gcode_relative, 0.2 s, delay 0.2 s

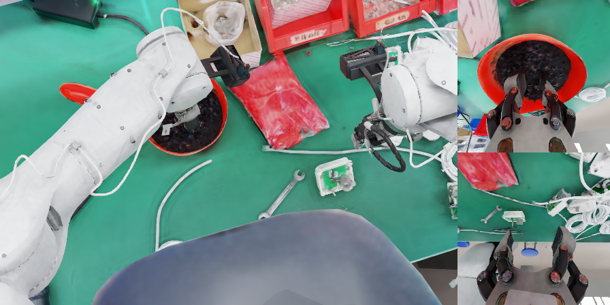R 297 -313 137, 0 0 -100, 1 -100 0, 83. L 446 -14 63, 1 0 -100, -98 -20 -1, 24. Camera 176 -13 1042, 18 -5 -98, -29 -96 0

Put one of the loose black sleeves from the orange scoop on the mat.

T1 G91 G1 X0.0 Y0.0 Z0.0 A0.0 B0.0 C0.0 S84.0
T2 G91 G1 X-0.3 Y0.1 Z-3.0 A0.0 B0.0 C0.0 S23.7
